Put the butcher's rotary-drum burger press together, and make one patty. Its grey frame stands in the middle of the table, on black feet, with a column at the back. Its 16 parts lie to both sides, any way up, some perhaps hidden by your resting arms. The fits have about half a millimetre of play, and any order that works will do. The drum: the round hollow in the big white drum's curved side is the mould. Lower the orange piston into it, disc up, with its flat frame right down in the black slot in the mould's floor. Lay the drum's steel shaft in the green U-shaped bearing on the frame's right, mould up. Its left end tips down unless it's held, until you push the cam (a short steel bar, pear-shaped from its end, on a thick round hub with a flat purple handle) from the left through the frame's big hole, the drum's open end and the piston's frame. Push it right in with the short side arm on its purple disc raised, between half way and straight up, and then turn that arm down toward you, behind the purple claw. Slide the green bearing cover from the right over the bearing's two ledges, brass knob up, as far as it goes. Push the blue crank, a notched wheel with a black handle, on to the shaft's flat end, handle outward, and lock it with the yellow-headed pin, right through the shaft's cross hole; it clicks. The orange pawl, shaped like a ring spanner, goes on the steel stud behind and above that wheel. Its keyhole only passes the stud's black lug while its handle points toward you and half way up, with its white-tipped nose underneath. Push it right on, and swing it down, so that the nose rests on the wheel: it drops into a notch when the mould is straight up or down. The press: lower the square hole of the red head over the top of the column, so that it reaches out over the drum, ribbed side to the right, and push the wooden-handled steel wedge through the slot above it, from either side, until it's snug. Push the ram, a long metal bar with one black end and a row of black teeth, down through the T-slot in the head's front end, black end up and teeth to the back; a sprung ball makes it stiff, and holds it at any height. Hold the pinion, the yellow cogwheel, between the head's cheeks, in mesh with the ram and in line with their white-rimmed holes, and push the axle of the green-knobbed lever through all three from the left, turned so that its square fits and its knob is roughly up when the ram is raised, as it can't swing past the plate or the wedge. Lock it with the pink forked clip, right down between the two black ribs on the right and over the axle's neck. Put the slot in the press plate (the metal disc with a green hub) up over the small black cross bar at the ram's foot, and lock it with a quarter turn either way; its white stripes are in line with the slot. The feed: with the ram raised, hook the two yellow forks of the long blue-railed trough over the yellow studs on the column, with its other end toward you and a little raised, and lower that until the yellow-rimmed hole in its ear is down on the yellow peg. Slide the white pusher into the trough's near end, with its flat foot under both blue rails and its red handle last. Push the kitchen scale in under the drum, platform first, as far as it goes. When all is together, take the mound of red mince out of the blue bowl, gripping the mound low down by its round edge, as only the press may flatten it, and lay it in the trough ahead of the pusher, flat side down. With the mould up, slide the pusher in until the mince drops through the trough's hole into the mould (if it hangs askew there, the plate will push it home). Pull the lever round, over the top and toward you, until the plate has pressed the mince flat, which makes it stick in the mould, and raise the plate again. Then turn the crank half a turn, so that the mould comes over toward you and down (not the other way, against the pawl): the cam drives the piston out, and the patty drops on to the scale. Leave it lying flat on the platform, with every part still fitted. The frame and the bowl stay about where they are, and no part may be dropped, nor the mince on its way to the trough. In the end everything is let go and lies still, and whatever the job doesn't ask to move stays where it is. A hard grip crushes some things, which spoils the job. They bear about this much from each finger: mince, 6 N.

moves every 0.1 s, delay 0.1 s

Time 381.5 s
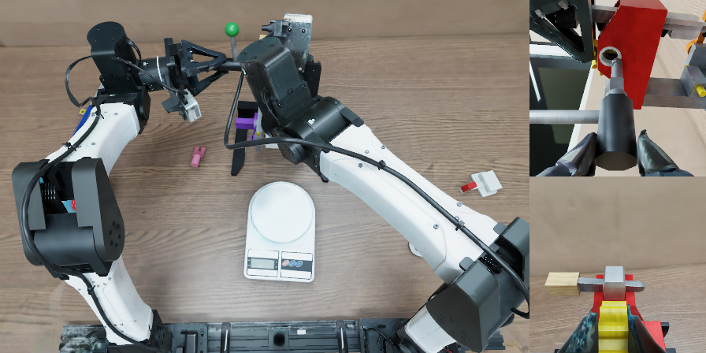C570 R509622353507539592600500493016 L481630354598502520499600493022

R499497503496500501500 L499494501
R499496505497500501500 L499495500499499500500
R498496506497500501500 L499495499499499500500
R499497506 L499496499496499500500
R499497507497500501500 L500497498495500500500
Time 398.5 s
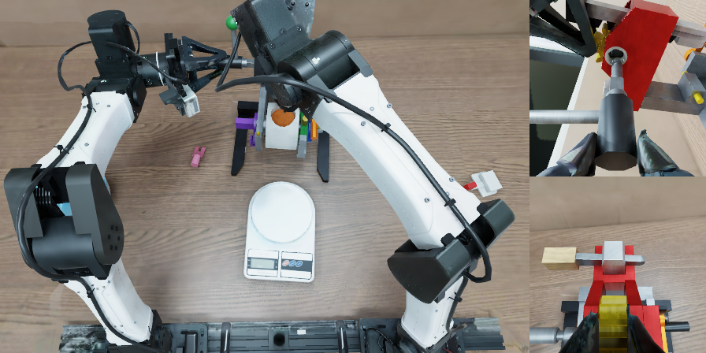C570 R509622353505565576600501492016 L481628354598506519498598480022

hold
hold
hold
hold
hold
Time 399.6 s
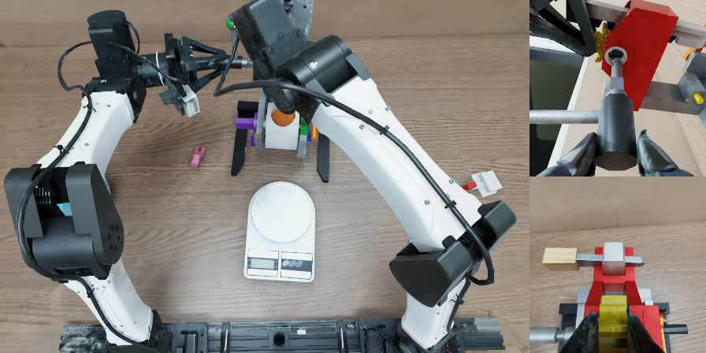C570 R509621353506564577600500493016 L481628354598506519498598480022

L504500498497499500490
L504500498497500500490
L505500497
L506499497
L506499497
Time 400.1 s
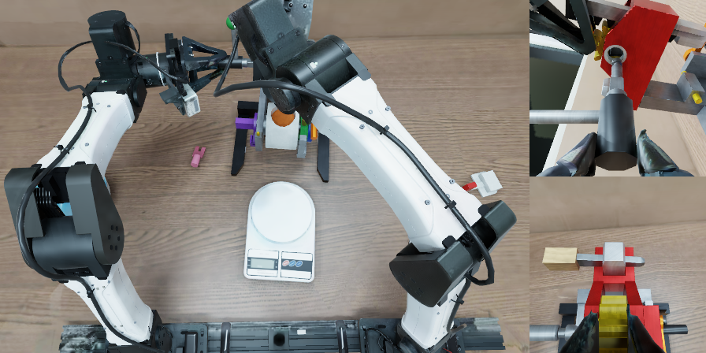C570 R509621353506564577600500493016 L481629355598506520498598478022

L507499497
L507499497
L508499497
L508499496
L507499496
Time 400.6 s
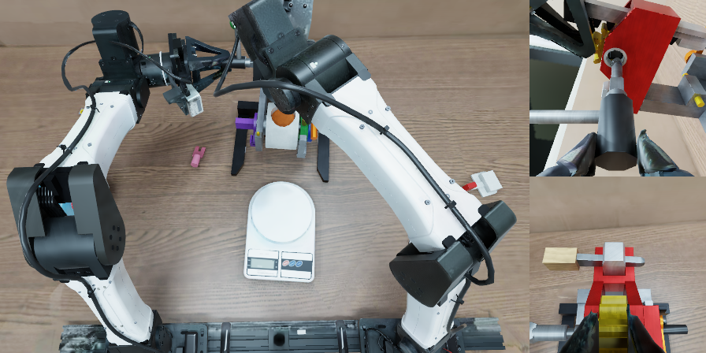C570 R509621353506564577600500493016 L483629355598506519498598479022

L506499496
L506498496
L506498496
L507498496
L508498496
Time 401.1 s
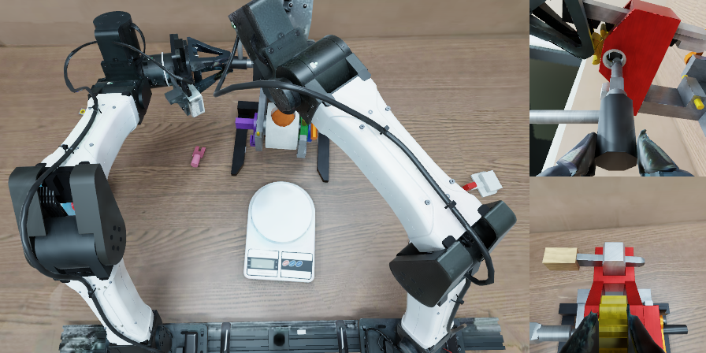C570 R509621353506564577600500493016 L483629354598506519498598478022

L508498497
L509498497
L510498497
L510498497
L506498497
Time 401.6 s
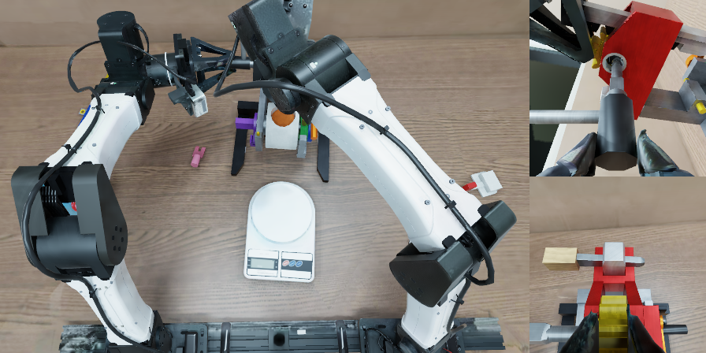C570 R509621353506564577600500493016 L485629354598506519498598478022

L506498497
L506498497
L506498497
L506498497
L506497497
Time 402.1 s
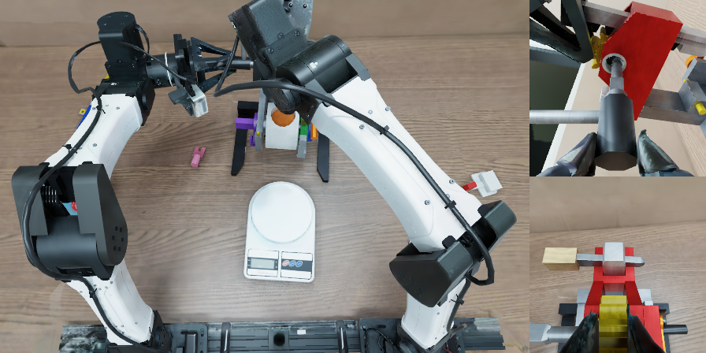C570 R509621353506564577600500493016 L485629354598506519499597477022

L505497497
L505497498
L504497498
L504497499
L504497499
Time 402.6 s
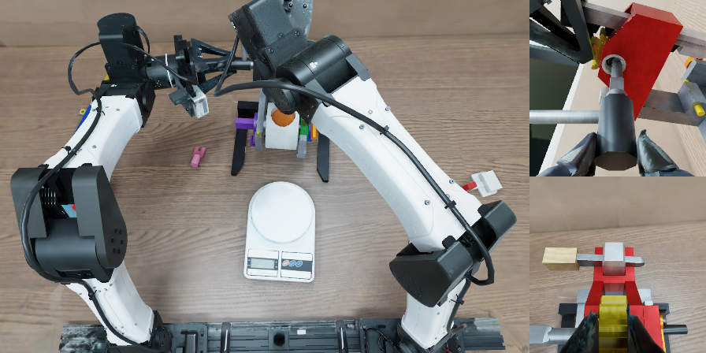C570 R509621353506564577600499493016 L485629354598506520499597477022

L504497499
L504498499
L504497499
L504498499
L504497499
L504498499
L504497499
L501497500
L498497500502500500490
L496497501
L495498501
L494498500501499500490
L494497500
L494497501
L494498501
L494497501
L494498501
L494497501
L494497501
L495498501
L495498501
L495498501
L495498501
L495498501
L497498501
L498498500
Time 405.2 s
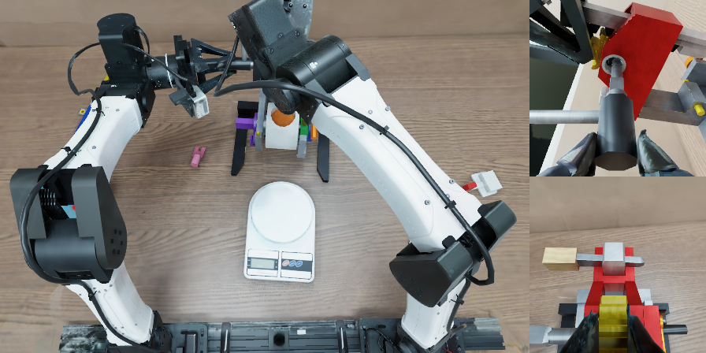C570 R509621353506564577600499493016 L485629354598506520498597477022

L498498500
L498498500
L499498500
L499498500
L499498500
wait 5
L501499499
hold
L501498499
L501499499
L502499499499501500490
L503500499
L504499499
L505499499
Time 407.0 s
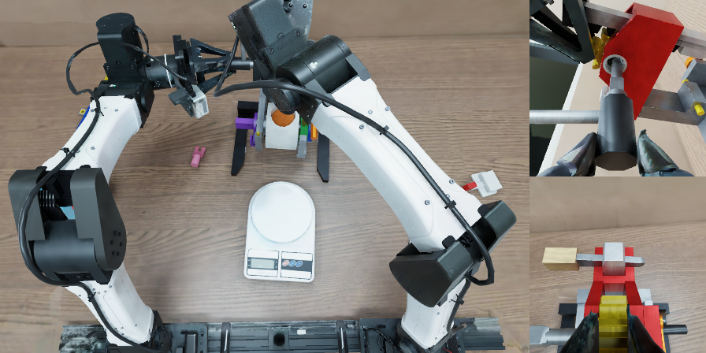C570 R509621353506564577600499493016 L484629354598507520498597476022

L505499499
L505499499
L505499499
L504499500
L504500500
L504500500
L504500500
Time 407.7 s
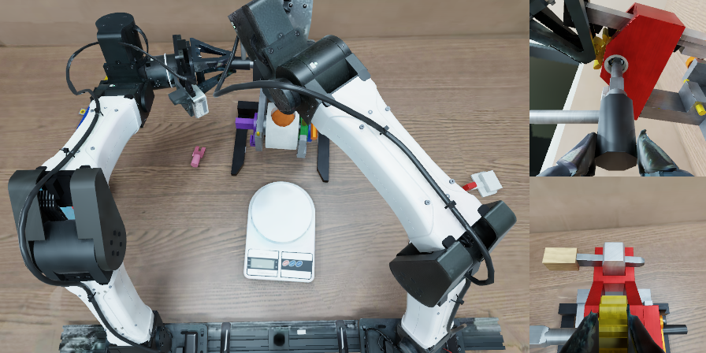C570 R509621353506564577600499493016 L484628354598506521498597477022

L505500500
L505501500
L505501499
L505501499
L505501499
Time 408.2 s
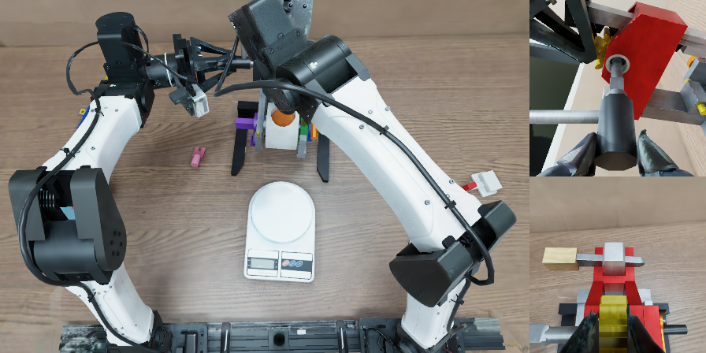C570 R509621353506564577600499493016 L485628354598506521499597477022

L505501499
L505501499
L505501499
L505501499
L504502499
L504502499
L504502499
L504502499
L502501500
L495501502
L490500502
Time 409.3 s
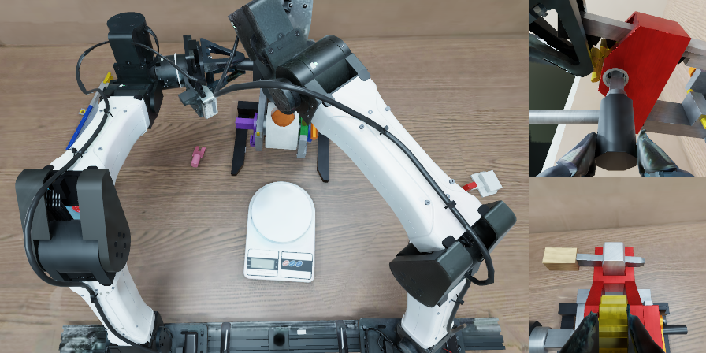C570 R509621353506564577600499493016 L489628353598507519498597477022

L492500501
L495500500501500499490
L500501499501501499490
L504502499500502499490
L506502499501502499490
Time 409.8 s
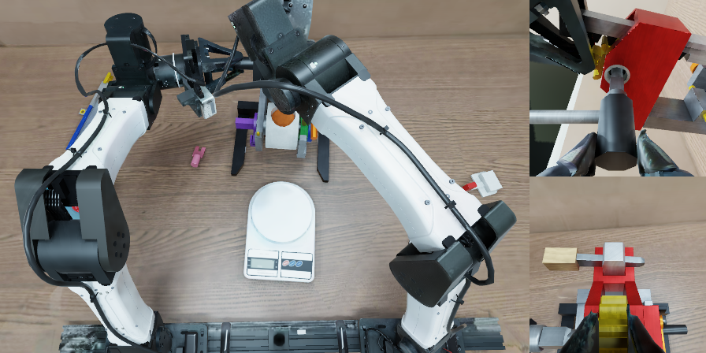C570 R509621353506564577600499493016 L488628353598506520498598480022

L507501499
L506501500501502500490
L506501501
L507501501
L508501501
L509501501
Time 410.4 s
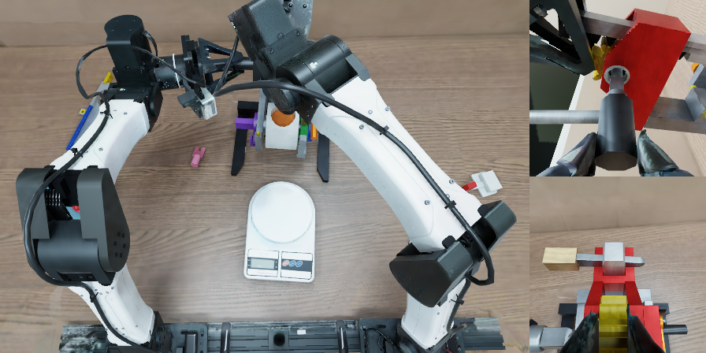C570 R509621353506564577600499493016 L489628353598505520499598481022

L509501502
L510501502
L509501502
L508501502
L507501501
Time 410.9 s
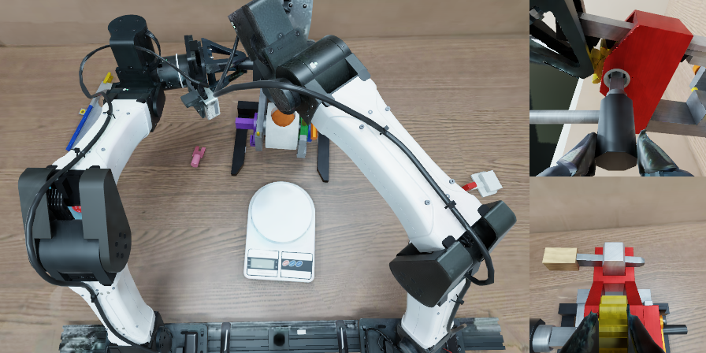C570 R509621353506564577600499493016 L490628353598505520498598481022

L507501501
L507501501
L507501501
L507501501
L506501501
L506501501
L506501501
L506501501
L505501501
L505501501
L505501501
L505501501
L505501501
L505501501
L505501501
L505501501
L505501501
L505501501
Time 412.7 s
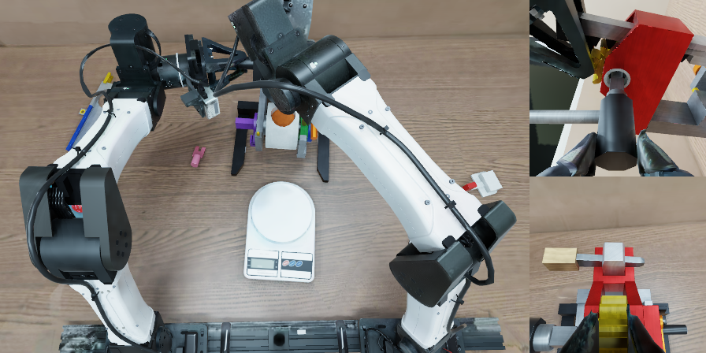C570 R509621353506563577600499493016 L491628353598505519498598482022

L505501501
L505501501
L507501500
L509500499
L509500500
L508500499
L508500499
L509500499
L509500499
L508500499
L508500499
L509500499
L509500499
L509500499
L508500499
L508500499
L509500499
L509500499
L508500499
L508500499
L509500499
L508500499
L508500499
L509500499
R500501500 L509500499
R500502500499500499490 L508500499
R501502500 L508500499
L508500499
R500500500502500499490 L508500499
R499499499504500499490 L508500499
R501500498504500498490 L508500499
R502500497503500498490
R502501497500500498490 L495501500
R502501497498500499490 L496500500
R501501499496500499490 L496501500
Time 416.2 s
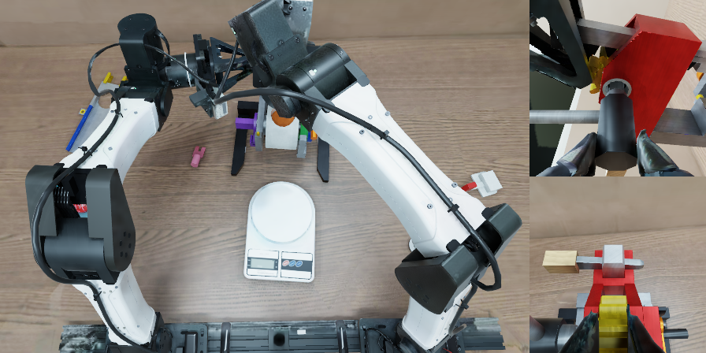C570 R509621353506561579600499492016 L493628353598506519498598482022

R501502499493500500490 L496500500
R500502500493499500490 L496500500
R500503501494499501490 L497501500
R499502501496499501490 L497500500
R499502501 L497500500
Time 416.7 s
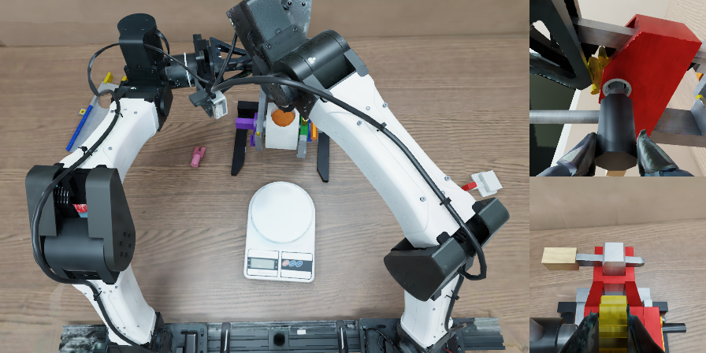C570 R509621353506566575600499493016 L493628353598506519498598481022

R499501500501499500490 L498501499
R499500500503499500490 L499500499
R500501497504499499490
R500500497506499499490
R500501498502499499490
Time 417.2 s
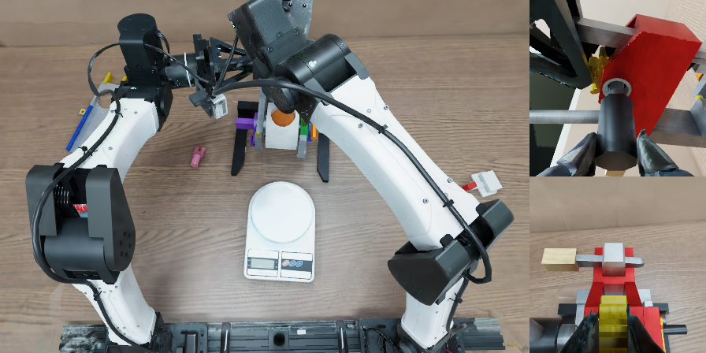C570 R509622353506562578600500492016 L493628353598506518498598481022

R501502499497500499490
R500501500497499499490
hold
hold
hold
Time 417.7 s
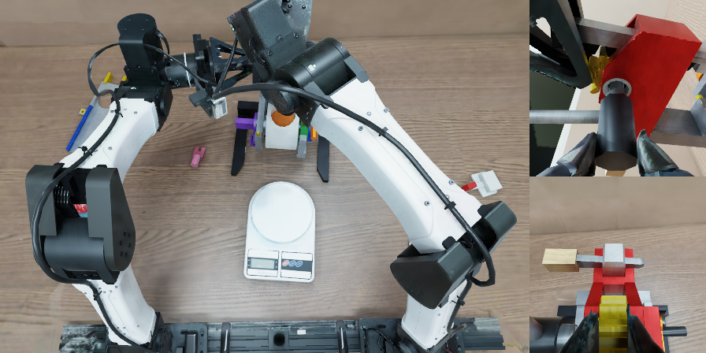C570 R509621353507563578600499493016 L493628353598506518498598481022

hold
R499501500499499500527
R499501500499499500527
R497500501500499501518
R495497503502499503500
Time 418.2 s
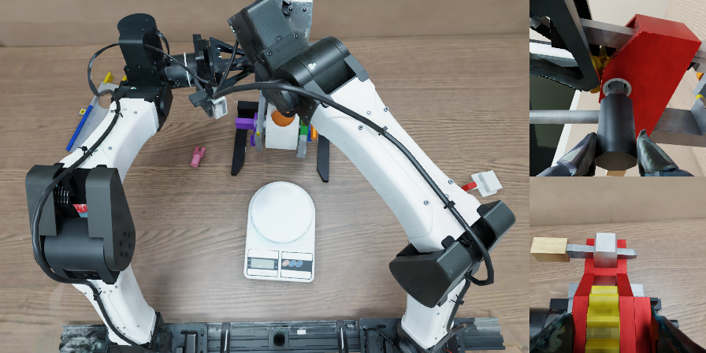C570 R510623351509565575600495493041 L493628353598506518498598482022

R495497503501499503500
R496497503
R497497502
R498496502
R500494501
